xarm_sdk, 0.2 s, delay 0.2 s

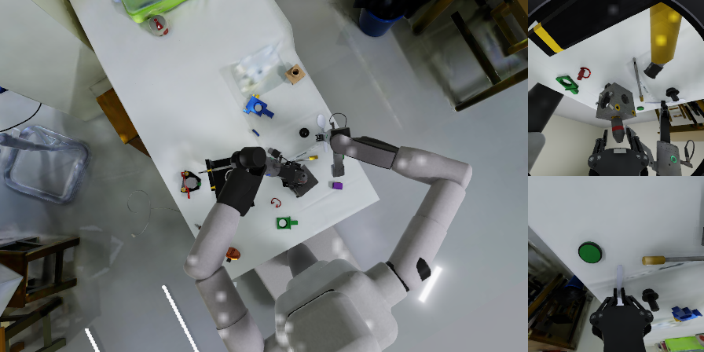R 425 -350 15, 26 -11 -96, 40 92 1, 8. L 339 -161 147, -49 -46 -74, 73 -67 -7, 45. Camera 352 -34 1318, 5 -2 -100, -55 -84 -1
right.set_servo_cartesian([424.6, -349.7, 14.8, 179.6, 16.0, 156.1])
right.set_gripper_position(97)
left.set_servo_cartesian([339.5, -161.4, 147.0, -174.2, 41.8, 51.3])
left.set_gripper_position(543)

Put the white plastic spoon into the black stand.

right.set_servo_cartesian([423.1, -349.8, 12.8, 179.8, 15.8, 156.3])
right.set_gripper_position(0)
left.set_servo_cartesian([357.6, -148.0, 194.8, -170.4, 46.5, 59.2])
left.set_gripper_position(553)
